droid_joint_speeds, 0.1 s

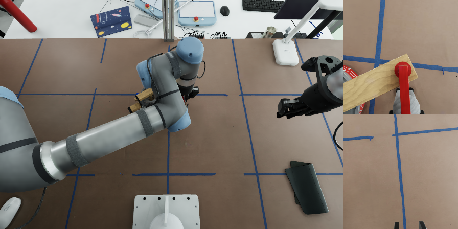R joints 51 -86 128 -101 122 55, 395 -408 231, 0 0 -100, -11 -99 0, 30. L joints -33 -160 -53 -98 -112 288, 533 -69 73, 0 1 -100, 10 -100 -1, 36. Camera 227 -15 696, 35 -1 -94, -1 -100 1

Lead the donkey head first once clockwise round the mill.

[0.00, 0.00, 0.00, 0.00, 0.00, 0.00, 0.65, -0.01, -0.01, 0.01, 0.00, 0.00, 0.01, 1.00]
